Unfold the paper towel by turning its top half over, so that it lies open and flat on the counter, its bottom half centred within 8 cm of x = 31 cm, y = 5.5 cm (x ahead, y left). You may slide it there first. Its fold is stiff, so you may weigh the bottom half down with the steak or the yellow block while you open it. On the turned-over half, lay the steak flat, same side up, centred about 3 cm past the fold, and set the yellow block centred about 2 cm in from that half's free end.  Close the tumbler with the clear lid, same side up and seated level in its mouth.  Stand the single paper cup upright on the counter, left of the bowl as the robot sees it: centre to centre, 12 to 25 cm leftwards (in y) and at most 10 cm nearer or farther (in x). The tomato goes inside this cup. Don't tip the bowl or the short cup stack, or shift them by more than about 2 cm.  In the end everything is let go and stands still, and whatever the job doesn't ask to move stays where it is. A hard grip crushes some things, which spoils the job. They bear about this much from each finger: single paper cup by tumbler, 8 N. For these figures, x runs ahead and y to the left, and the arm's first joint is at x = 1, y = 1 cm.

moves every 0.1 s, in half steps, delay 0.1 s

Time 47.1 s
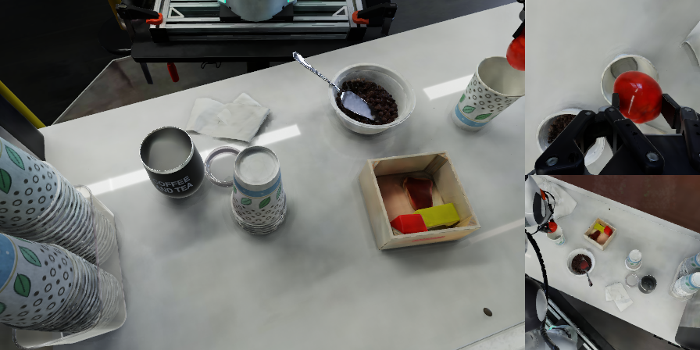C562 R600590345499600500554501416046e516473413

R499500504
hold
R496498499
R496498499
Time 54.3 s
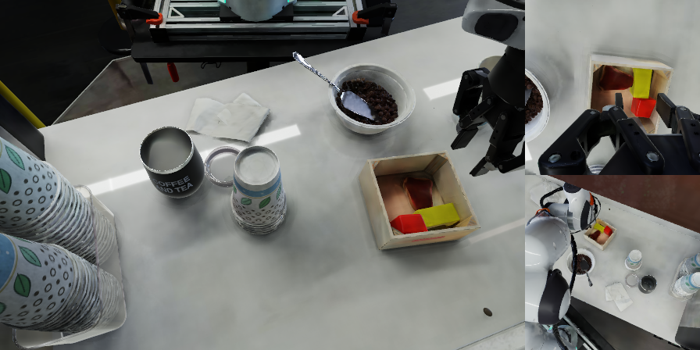C562 R570601303501599488523488403039e514478398

R496526463496504496500
R501528473
R504530479
R502530480
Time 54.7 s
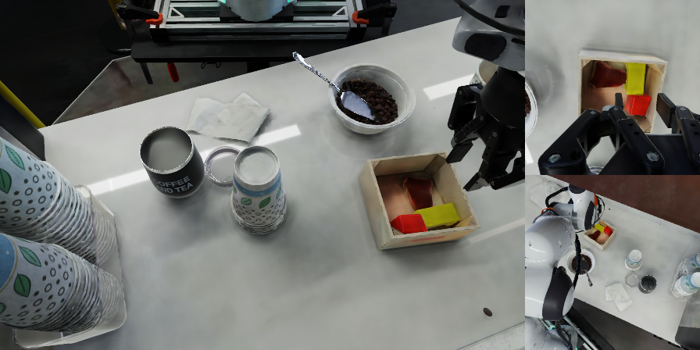C562 R569604299501599487521487403039e515479395

R502530480
R502528480
R502526480
R501520482
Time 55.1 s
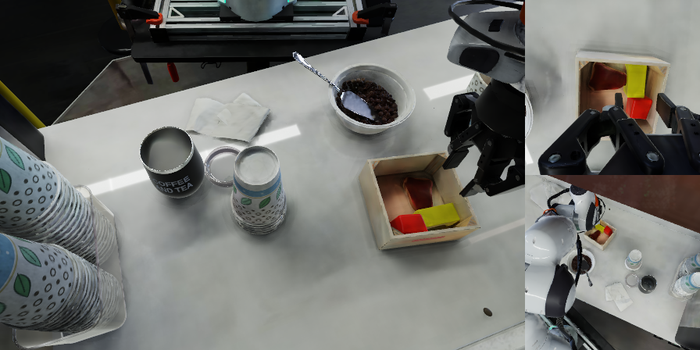C562 R569606298501599487521487403039e515481393

R502516483
R501512484
R502510486
R502510486
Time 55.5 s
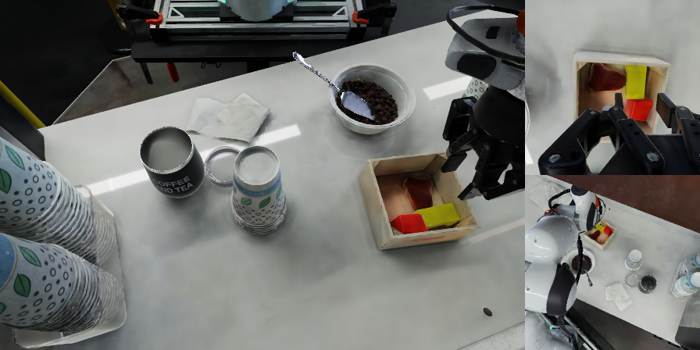C562 R569607298501599487521487403039e516481392

R501510487
R500510489
R500508492
R501504496
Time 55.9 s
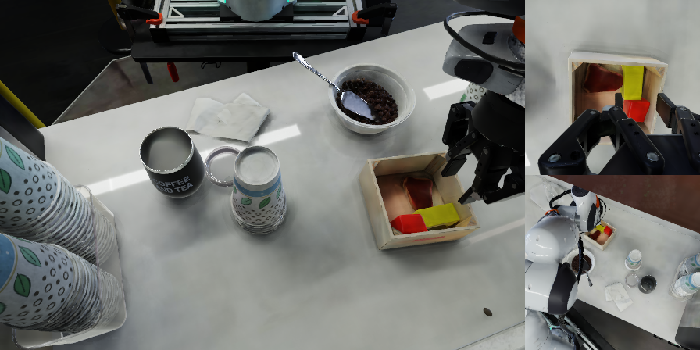C562 R569608296502599486520485403039e516482391

hold
R503496503
R503496503
R502496504
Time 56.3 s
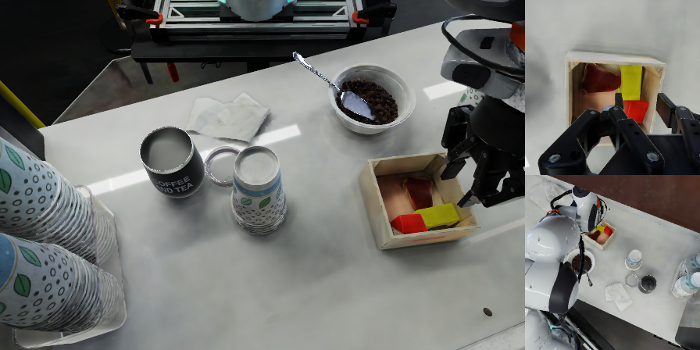C562 R569609296503599485520485403039e516482391

R500498503
hold
R497498503
R497498503
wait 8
R496518502497500500500
R494538500
R497552497
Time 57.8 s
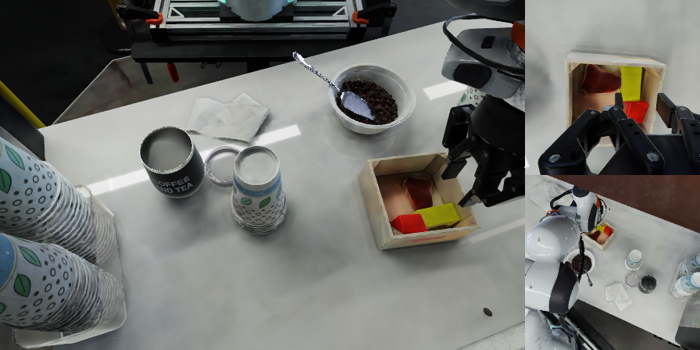C562 R569609296503599485520485403039e516482390

R500560492
R501560487
R501556484
R502550483
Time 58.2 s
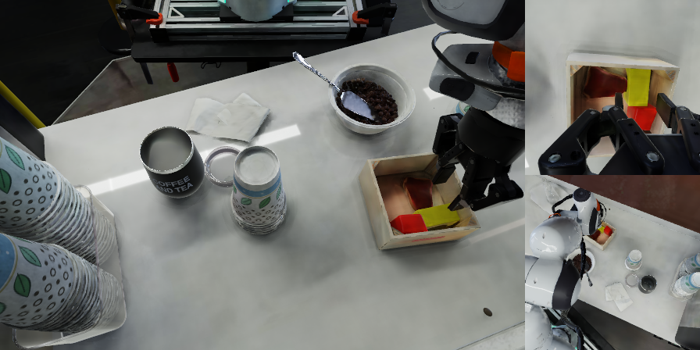C562 R568615297502599485520485403039e516484388

R505546483
R507542481
R508538480
R509536479
